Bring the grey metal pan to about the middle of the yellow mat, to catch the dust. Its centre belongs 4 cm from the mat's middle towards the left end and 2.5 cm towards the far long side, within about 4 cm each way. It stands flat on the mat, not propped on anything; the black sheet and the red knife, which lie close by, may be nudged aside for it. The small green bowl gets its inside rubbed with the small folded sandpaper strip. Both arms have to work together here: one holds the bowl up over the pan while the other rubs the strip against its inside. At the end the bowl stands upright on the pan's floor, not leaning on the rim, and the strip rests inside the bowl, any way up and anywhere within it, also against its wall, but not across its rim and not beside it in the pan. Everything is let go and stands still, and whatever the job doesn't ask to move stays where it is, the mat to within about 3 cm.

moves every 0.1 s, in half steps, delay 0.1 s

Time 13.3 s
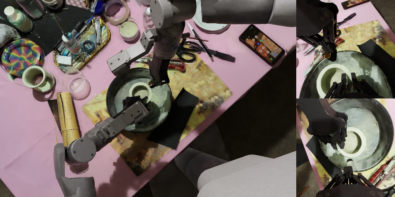C582 R504661286489593464458529586001e587577302 L500670276564552556558514420011e469620160

R495498496e491484501
R499500504
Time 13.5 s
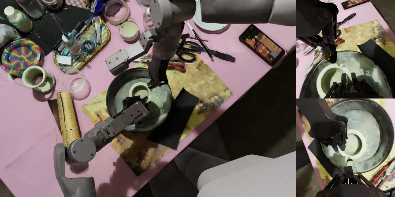C582 R503660285488592463459530586001e586576302 L500670276564552556558514420011e469620160

hold
hold
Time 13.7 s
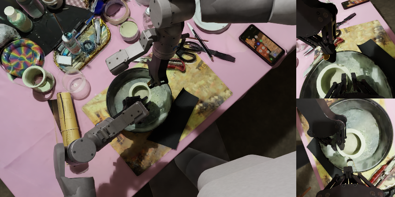C582 R503660285489592463459529586001e585576302 L500670276564552556558514420011e469620160

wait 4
R472504490492496499500
R444508479483494500500
R459508484487496500500
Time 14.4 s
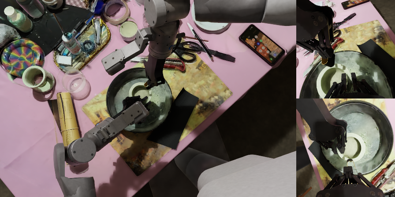C582 R499660284489591459457533584001e582576300 L500670276564552556558514420011e469620160

R482522492
R486534491497500501500
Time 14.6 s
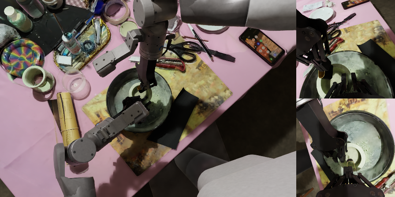C582 R495661282490589456456536582001e576577298 L500670276564552556558514420011e469620160

R490538486
R497536490
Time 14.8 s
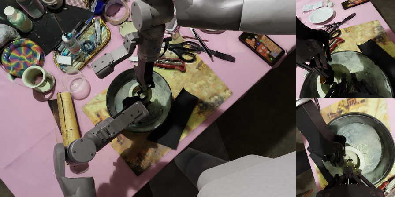C582 R494665281489589455456536582001e575579297 L500670276564552556558514420011e469620160

R500528494
R502524494
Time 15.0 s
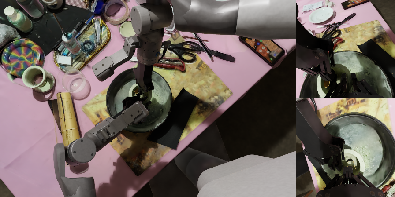C582 R493668280489589455456536582001e574581296 L500670276564552556558514420011e469620160

R492516499
R482510502
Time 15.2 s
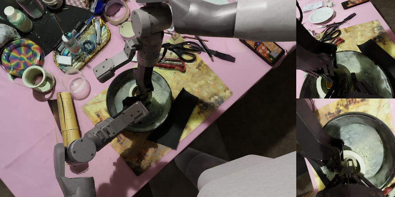C582 R493670280489589455456536582001e573582295 L500670276564552556558514420011e469620160

R496506501
R516504497
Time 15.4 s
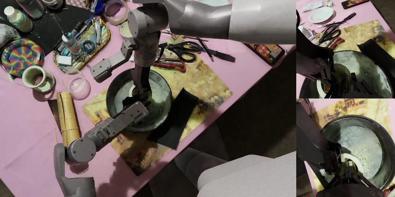C582 R491670280489589455456536582001e572583294 L500670276564553556559514420011e469620160

R527504496
R528502499
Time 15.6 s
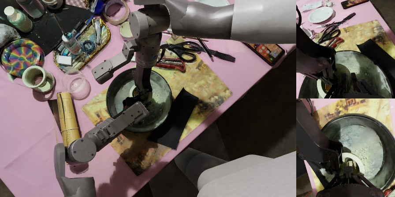C582 R493670280489589455455536582001e573583295 L500670276564553556558514420011e469620160

R508502503
R490502505
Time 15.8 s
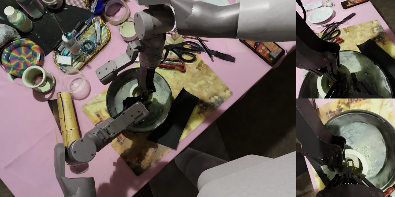C582 R495670279489588455455536582001e575583296 L500670276564553556558514420011e469620160

R479504505
R480504504
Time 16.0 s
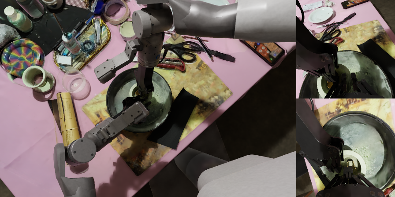C582 R493670280489588455456536582001e573583295 L500670276564552556558514420011e469620160

R497504501
R515504499
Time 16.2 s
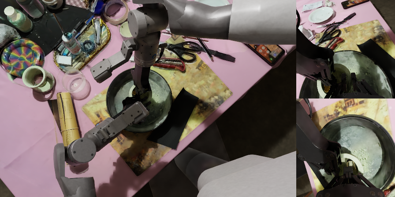C582 R491670280489589455456536582001e572583294 L500670276564552556558514420011e469620160

R524504498
R528502499
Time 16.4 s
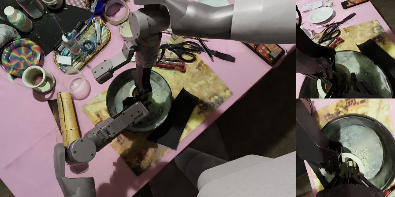C582 R493670280489588455455536582001e573583295 L500670276564553556558514420011e469620160

R510504501
R492504506
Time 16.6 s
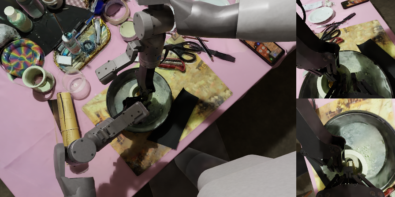C582 R495670279489588455455536582001e575583296 L500670276564552556558514420011e469620160

R482504504
R480504504
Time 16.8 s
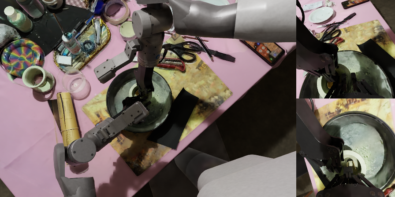C582 R493670280489588455456536582001e573583295 L500670276564552556558514420011e469620160

R497504501
R515504499
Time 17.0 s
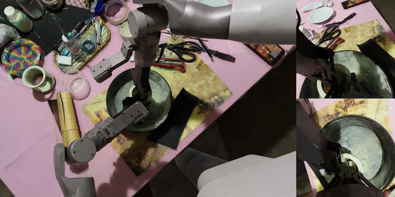C582 R491670280489588455456536582001e572583294 L500670276564552556558514420011e469620160

R526504498
R528504499
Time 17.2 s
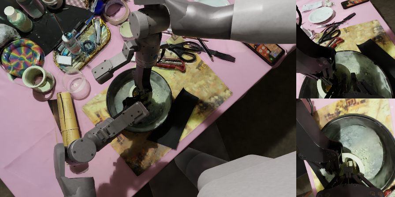C582 R493670280489588455455536582001e573583295 L500670276564552556558514420011e469620160

R510504501
R492504506
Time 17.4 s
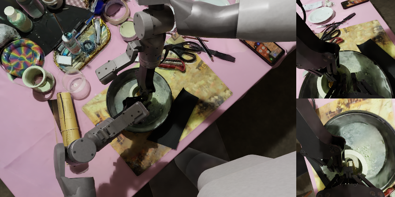C582 R495670279489588455455536582001e575583296 L500670276564552556558514420011e469620160

R481504506
R479506505
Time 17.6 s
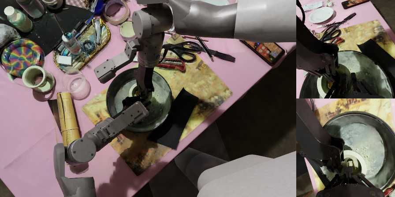C582 R493670280489588454456537582001e573583295 L500670276564552556558514420011e469620160

R497506501
R518504498
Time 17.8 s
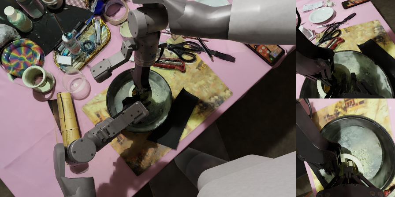C582 R491670280489588455456536582001e572583294 L500670276564552556558514420011e469620160

R526504498
R528504499
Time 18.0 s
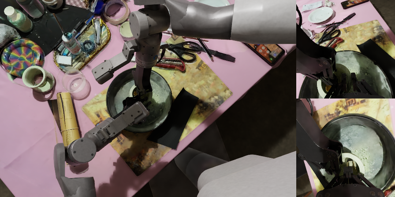C582 R493671280489588455455536582001e573583295 L500670276564552556558514420011e469620160

R509504503
R492504506
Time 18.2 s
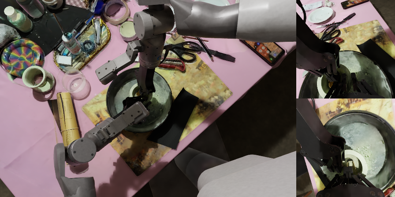C582 R495670279489588455455536582000e575583296 L500670276564552556558514420011e469620160

R481504506
R480506504
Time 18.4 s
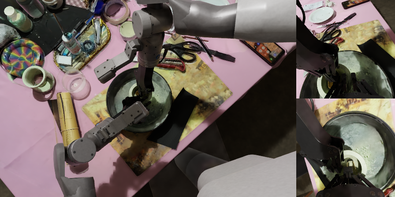C582 R493670280489588454456537582000e573583295 L500670276564552556559514420011e469620160

R497506501
R517506500
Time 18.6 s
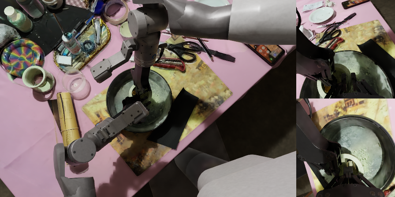C582 R491670280489588455456536582000e572583294 L500670276564552556558514420011e469620160

R526504498
R528504499
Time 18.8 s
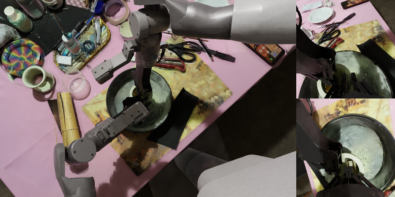C582 R493671280489588455455536582000e573583295 L500670276564552556558514420011e469620160

R510504501
R492504506
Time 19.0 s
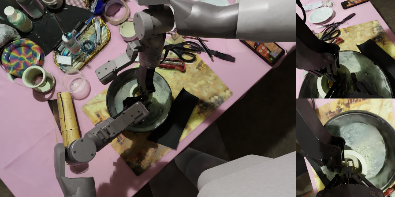C582 R495671279489588455455536582000e575583296 L500670276564552556558514420011e469620160

R484504505
R484506503
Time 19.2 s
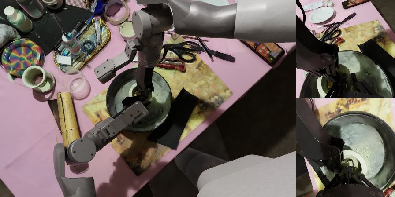C582 R493670280489588454456537582000e573583295 L500670276564552556559514420011e469620160

R489506502
R501506503
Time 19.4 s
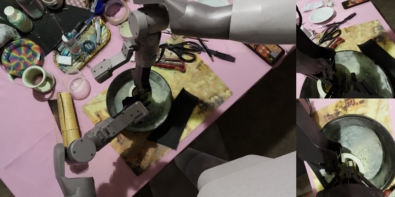C582 R492671280489588455456537582000e572583294 L500670276564552556559514420011e469620160

R511506499
R515504499
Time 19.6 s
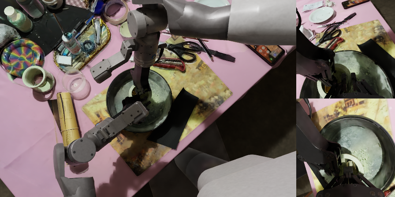C582 R491671280489588455455536582000e571583294 L500670276564552556558514420011e469620160

R515504501
R509504503
